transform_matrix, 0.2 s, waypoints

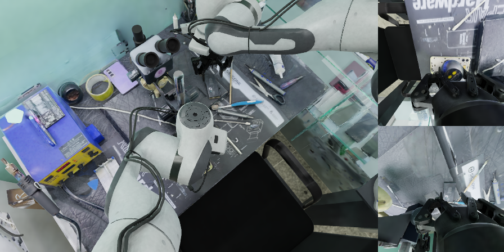R 665 -192 66, -25 8 -96, -34 -94 1, 62. L 466 22 53, -2 2 -100, 100 3 -2, 63. Camera 305 140 937, 27 -17 -95, -54 -84 0
right matrix: 0.907 -0.335 -0.255 0.665 -0.325 -0.942 0.081 -0.192 -0.267 0.009 -0.964 0.066; gripper: 0.062
left matrix: -0.032 0.999 -0.016 0.466 0.999 0.033 0.019 0.022 0.019 -0.015 -1.000 0.053; gripper: 0.063

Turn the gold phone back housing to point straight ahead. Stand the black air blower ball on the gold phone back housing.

right matrix: 0.914 -0.322 -0.248 0.671 -0.312 -0.947 0.081 -0.191 -0.261 0.004 -0.965 0.048
left matrix: -0.039 0.999 -0.003 0.472 0.999 0.039 0.005 0.016 0.005 -0.003 -1.000 0.035; gripper: 0.023
